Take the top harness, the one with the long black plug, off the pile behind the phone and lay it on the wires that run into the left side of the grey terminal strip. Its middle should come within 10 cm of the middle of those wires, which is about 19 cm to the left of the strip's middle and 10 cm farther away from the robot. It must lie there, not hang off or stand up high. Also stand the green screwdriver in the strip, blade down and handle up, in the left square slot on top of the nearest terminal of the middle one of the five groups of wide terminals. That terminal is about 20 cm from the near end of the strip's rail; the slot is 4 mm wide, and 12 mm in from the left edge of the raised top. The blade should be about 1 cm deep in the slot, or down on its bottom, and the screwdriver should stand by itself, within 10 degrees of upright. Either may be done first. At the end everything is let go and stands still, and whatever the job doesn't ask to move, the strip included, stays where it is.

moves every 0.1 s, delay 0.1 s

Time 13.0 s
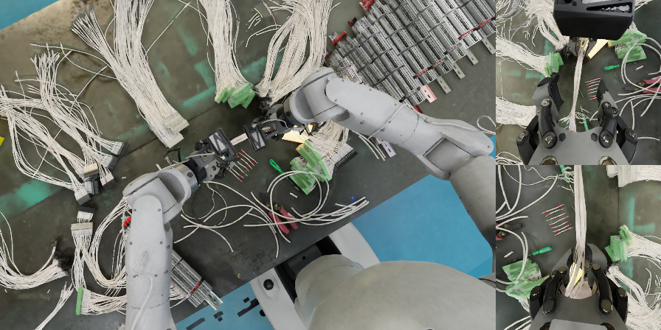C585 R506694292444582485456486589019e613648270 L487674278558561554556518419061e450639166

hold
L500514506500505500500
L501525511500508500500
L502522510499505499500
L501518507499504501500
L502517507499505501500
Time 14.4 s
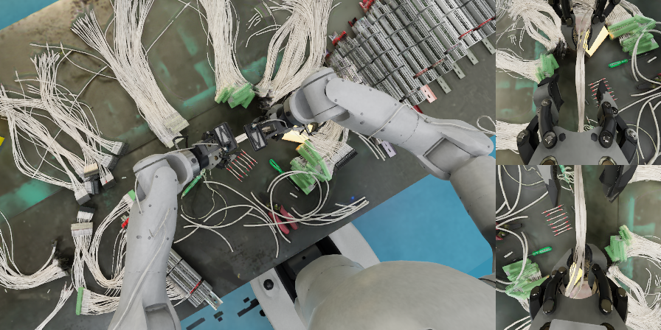C585 R506694292444581485457486589019e613648270 L489690285565561546545517413061e450631180

L504505502
L504503501e498490507
L503503500e497489506
L499502499
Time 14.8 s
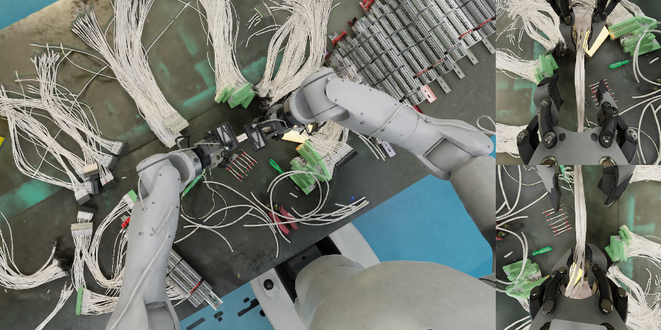C585 R506694292444581485457486589019e613648270 L490691285565560546545517413061e449629181

hold
hold
hold
hold
L501500499500501500460
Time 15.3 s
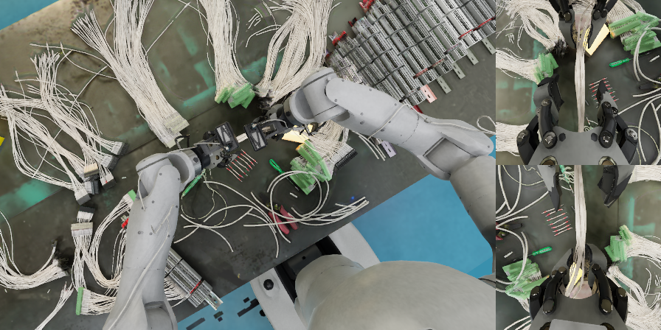C585 R506694292444581485457486589019e613648270 L490692285565561546545517412061e449628182

L501500499500500500460
L500501500500500500460
L500500500500500500471
L500501500500500500483
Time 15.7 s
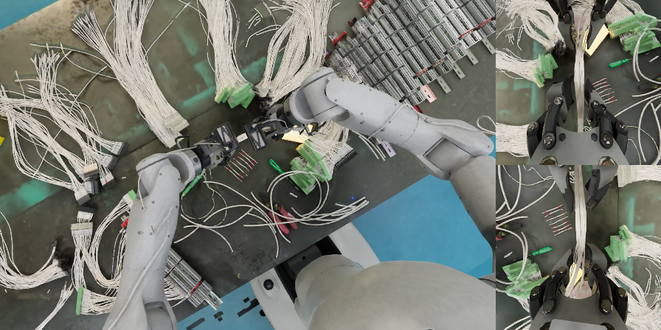C585 R506694292444581486457486589019e613648270 L490691285565560545545517412017e449628182

L500501500500500500485
L500501500500500500485
L500501500500500500485
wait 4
R500500500499500500540
R500500500499500500540
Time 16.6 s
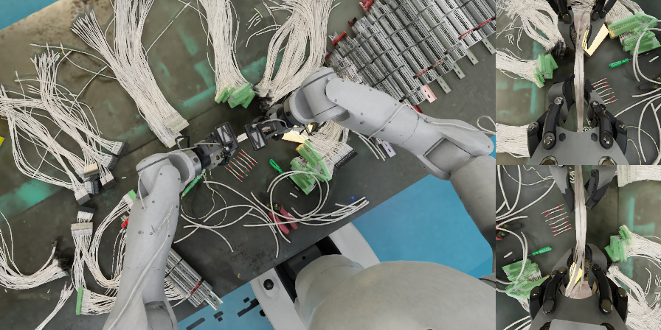C585 R506694291444581485456486589022e613648270 L490692285565561545545517412015e449628182

R500500501500500500535
R500500501500500500515 L501498501
L501498501
L501498501
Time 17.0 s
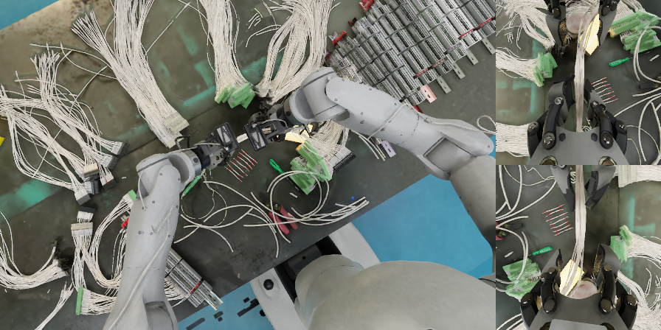C585 R506694292444581485456486589060e614648270 L489692285565561545545517412015e449628182

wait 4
R504486501
R508471502
R511463506
R508477505 Le496489504
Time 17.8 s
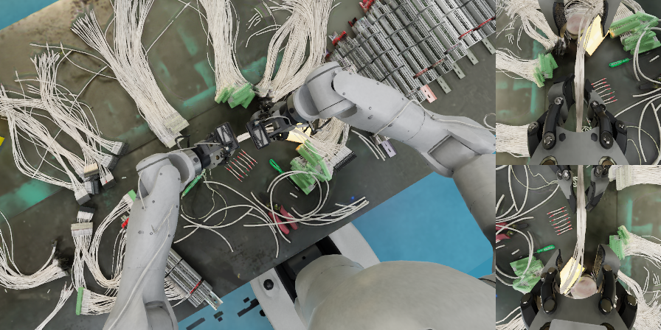C585 R508687291444581484456487589060e616646272 L490692285565561545545517412015e449628182

R515485510500506502500e521489505 Le496487504
R524486514498511504500e533490501 L496502498
R525488515500510502500 L498500499
R523495513499510502500 L488500489500494500490
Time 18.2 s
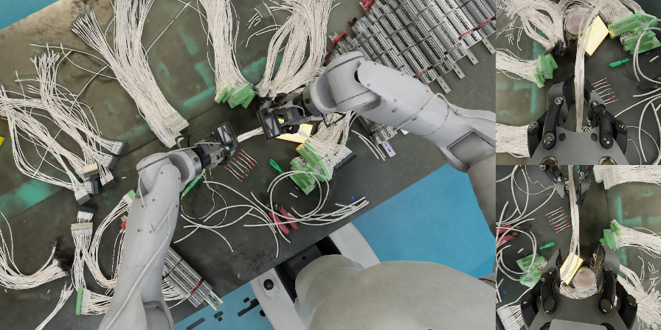C585 R514679295439579488465487593060e624642273 L490692285565561545545517412015e448625182

R523499512498511503500 L478498479501488501490e480489466
R524501514498511503500 L474500475500488501490e480488462
R524501513497511503500 L478500473500489500490
R525501513497512504500 L477499474501487500490
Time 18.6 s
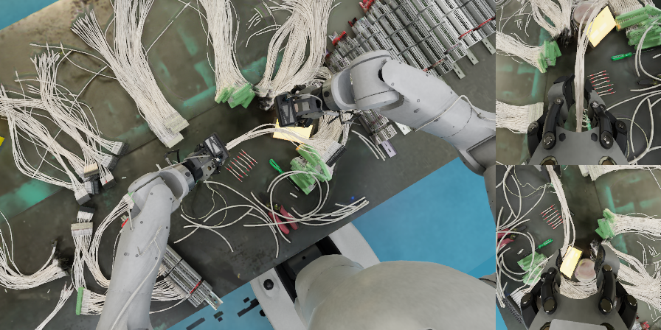C585 R523677301434575497482489598060e635641270 L480691278556561557559520421015e442622168

R525501513498512503500 L477499474500488500490
R525502513498511503500 L477499475500488500490
R524500513498512503500 L476498475501487500490
R525501513497512502500 L477500474501487500490
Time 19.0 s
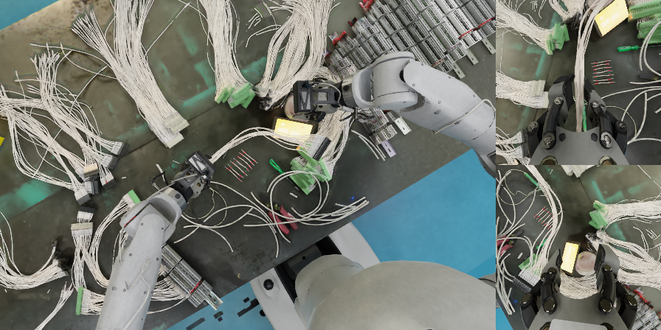C585 R532677307429571506500492600060e645638266 L469690268543560567572522434015e438619154

R524501512497511503500 L478500474500487499490
R525501514498512504500 L477500473500487499490
R524501512498511503500 L477500475501487500490e502492468
R525502512498511502500e518492488 L477500475501487500490e503492470
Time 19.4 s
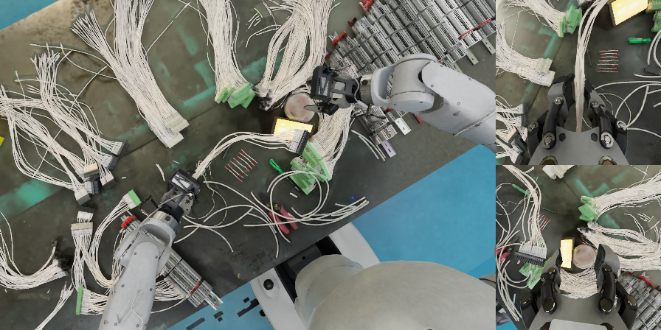C585 R540676313427566515517496598060e653635262 L459689258529560575583523449015e438615141

R525501513497512503500e518491488 L477500473501487499490
R523501511497511503500 L477500474500487499490
R515502506499506501500 L477500474500487500490
R506502501 L477499474501487500490
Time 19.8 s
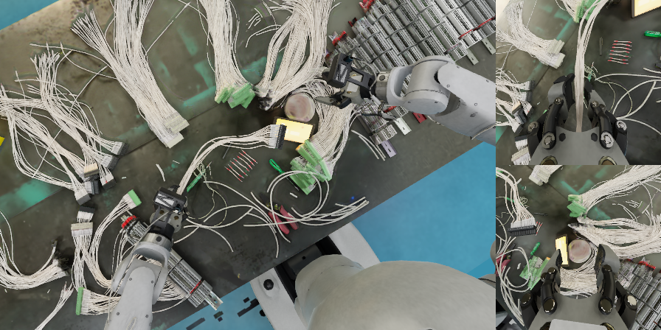C585 R548676317427564524531500595060e659631259 L449688249515559580590525465015e439610130

R501501499 L478501474501487499490
L478502473500487499490
L477502471500486499490
L478502473501487500490
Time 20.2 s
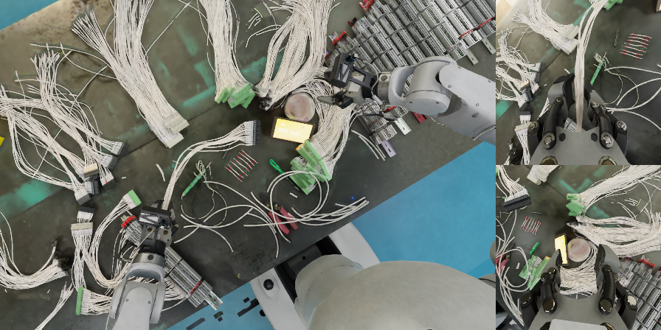C585 R548676317427564524531500595060e660631258 L438687239499557582595526483015e441604123

L480505471500487500490
L480506469500486499490
L481507470500486499490
L483508469500487500490
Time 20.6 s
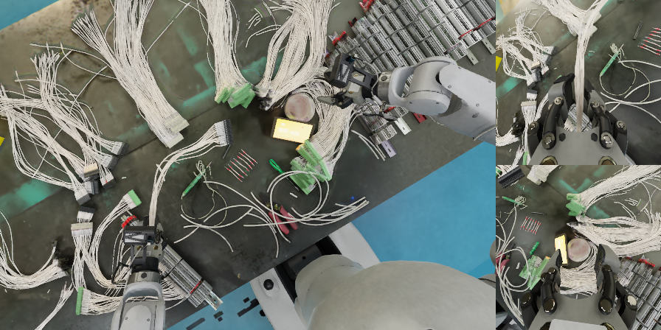C585 R548676317427564524531500595060e660631258 L430687230485556582596527499015e443599119

L484509466501486500490
L484510466501486499490
L485511466500487499490
L483510465500486500490
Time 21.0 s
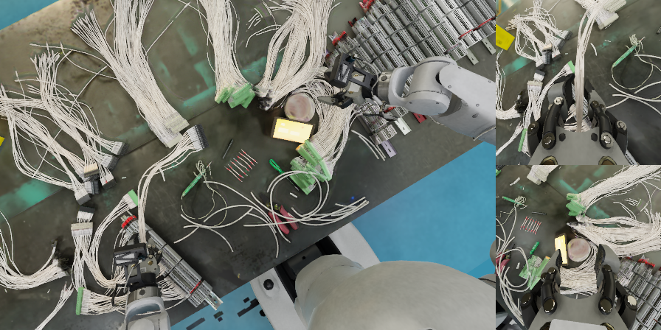C585 R548676317427564524531500595060e660631258 L422689217469554578594527519015e445595116

L484510466500486500490
L485510466500486500490
L484510465500486500490
L485510466500487500490
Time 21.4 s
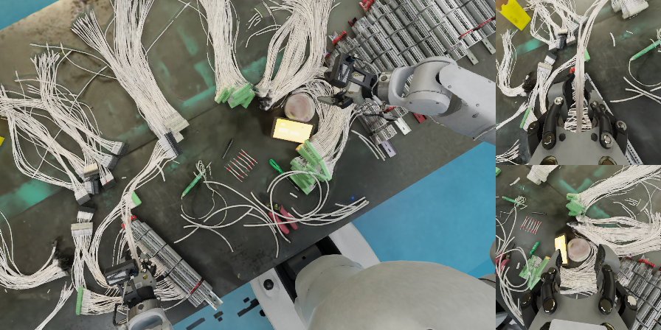C585 R548676317427564524531500595060e660631258 L416692206456552573590528535015e445594115

L483510465500486501490
L481510463500485501490
L483510464500487500490
L484510465499487500490
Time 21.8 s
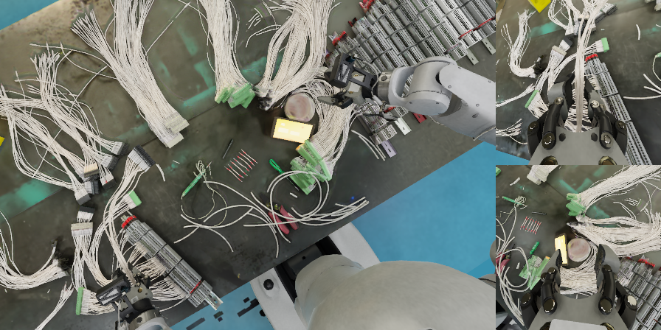C585 R548676317427564524531500595060e660631258 L410694194443551564582527551015e446593114

L482510462499485501490
L483509464500486501490
L484510465500487501490
L483510464499486501490
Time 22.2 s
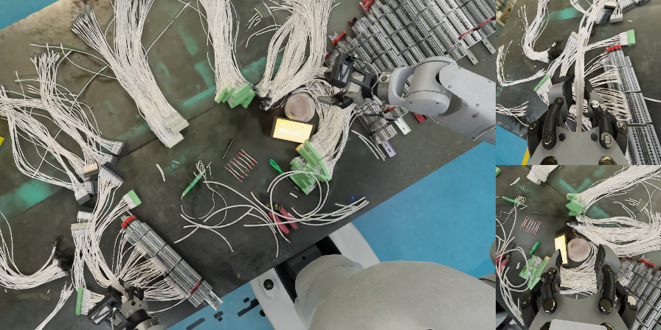C585 R548676317427564524531500595060e660631258 L402697182431549553570527566015e445594114

L485510465499486500490
L486514467499488500490
L486520467498489500490
L490519471498491500490
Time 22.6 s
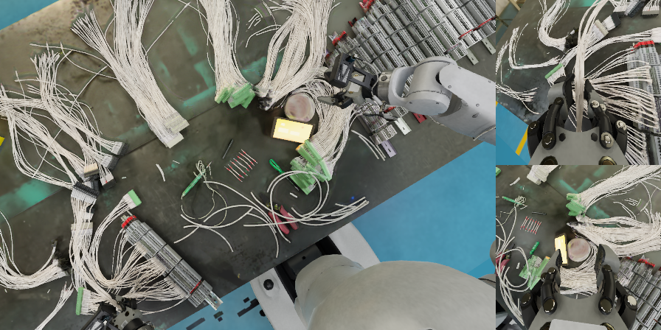C585 R548676317427564524531500595060e660631258 L396701170423549541557526577015e445596115

L494524478497495499490
L495529481496497498490
L497522485496498498490
L498518487497498499490
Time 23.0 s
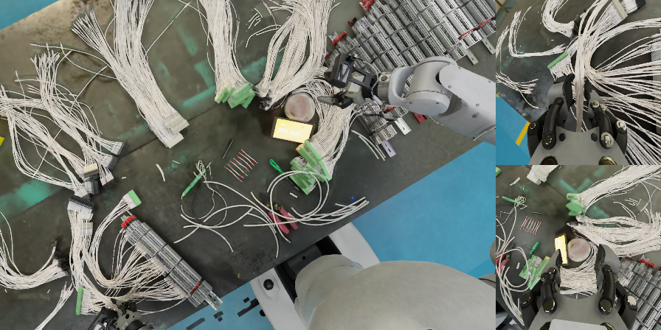C585 R548676317427564524531500595060e660631258 L393711163422552534553527580015e444603118

L498518488497499499490
L500518488496499498490
L499513490497499499490e503509498
L500511493498499499490e503508497
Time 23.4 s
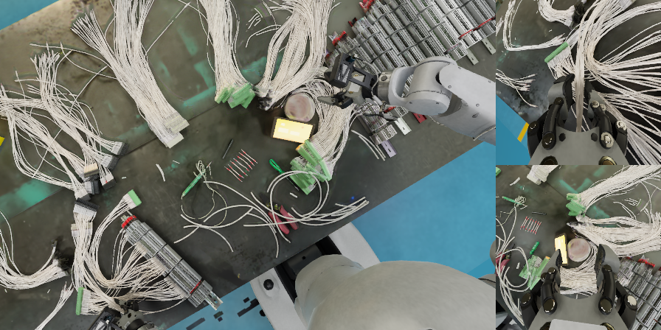C585 R548676317427564524531500595060e660631258 L392716162423554533553528580015e444606119

L500511492497498499490
L501509493497498499490
L500505495
L500505494
